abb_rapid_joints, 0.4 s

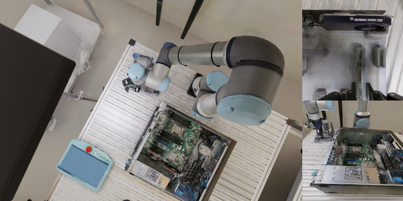R joints 4 -85 136 -140 -89 -9, 155 -378 39, 0 0 -100, 98 20 0, 20. Camera 290 -248 1028, -7 -2 -100, -42 91 1
MoveAbsJ [4.3,-85.0,135.9,-140.4,-89.4,-8.6], vmax, fine, tool0;
g_MoveTo 20.4;

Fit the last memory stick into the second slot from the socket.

MoveAbsJ [4.3,-84.5,136.3,-141.4,-89.4,-8.6], vmax, fine, tool0;
g_MoveTo 0.1;
